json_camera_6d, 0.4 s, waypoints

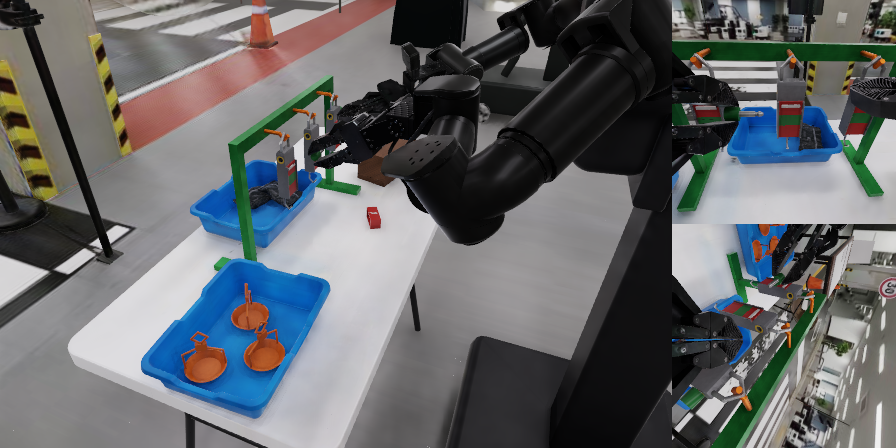R 18 -260 1147, -91 39 -15, -41 -74 53, 0. L -39 -148 1014, -68 17 71, 49 82 28, 17. Camera 721, 0 -83 -57
{"right": {"position": [0.018, -0.260, 1.147], "rotation": [-0.101, -0.545, -0.833, -0.407, -0.741, 0.534], "gripper": 0.000}, "left": {"position": [-0.039, -0.148, 1.014], "rotation": [0.538, -0.542, 0.645, 0.495, 0.823, 0.279], "gripper": 0.017}}

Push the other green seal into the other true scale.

{"right": {"position": [0.002, -0.247, 1.141], "rotation": [-0.091, -0.701, -0.707, -0.415, -0.619, 0.667], "gripper": 0.000}, "left": {"position": [-0.060, -0.172, 1.012], "rotation": [0.534, -0.539, 0.651, 0.397, 0.840, 0.370], "gripper": 0.003}}
